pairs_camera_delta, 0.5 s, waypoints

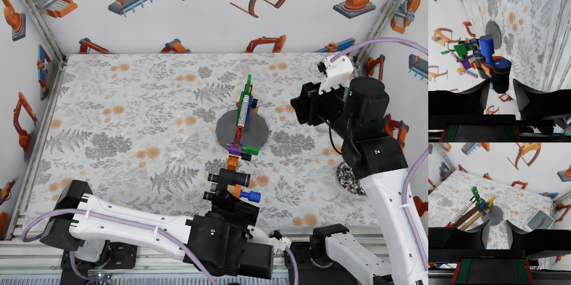R 210 -105 772, -37 -61 70, 92 -32 20, 39. L 19 143 753, 27 -31 91, -19 91 36, 57. Camera 948, 1 -50 -87

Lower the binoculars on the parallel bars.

R: position x=+0 y=+0 z=+0 grip=+1 | L: position x=-1 y=+0 z=-1 grip=-42
